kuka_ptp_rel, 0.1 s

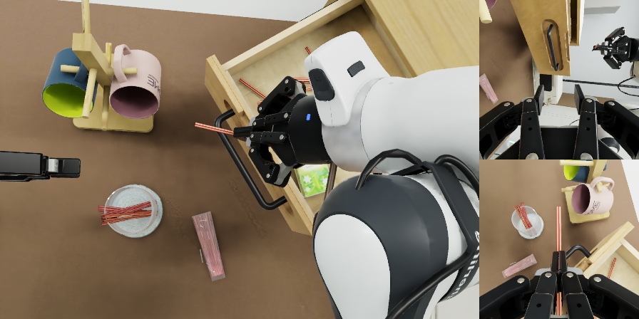R joints -14 17 22 -72 25 96 -72, 647 -195 407, 5 55 -84, 99 -16 -5, 3. L joints -2 9 -15 -107 -81 110 23, 595 31 344, 5 -97 -24, 2 -24 97, 44. Camera 553 -140 1010, 10 -8 -99, 5 -99 9

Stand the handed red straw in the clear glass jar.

R: PTP_REL {A1 0.14, A2 -0.69, A3 0.60, A4 -1.95, A5 1.39, A6 1.27, A7 -1.18}
R: GRIP(0.2)
L: GRIP(44.8)
